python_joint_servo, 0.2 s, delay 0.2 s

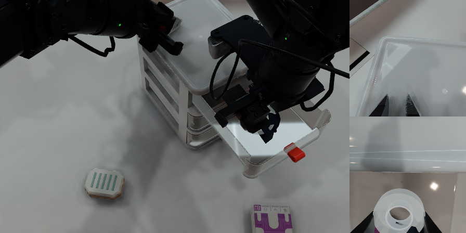R joints 25 114 107 -72 -1 -7, 383 -127 131, 13 9 -99, 52 -85 0, 48. L joints -26 124 110 -23 19 17, 528 -9 168, 52 -63 -58, -77 -64 0, 13. Camera 71 -3 601, 55 -2 -83, -3 -100 0
right.servo_j([0.438, 1.993, 1.868, -1.263, -0.010, -0.118])
right.gripper.move(0.048)
left.servo_j([-0.459, 2.159, 1.920, -0.396, 0.324, 0.292])
left.gripper.move(0.013)

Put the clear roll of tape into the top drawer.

right.servo_j([0.437, 1.983, 1.851, -1.231, -0.017, -0.119])
right.gripper.move(0.061)
left.servo_j([-0.458, 2.172, 1.922, -0.447, 0.317, 0.297])
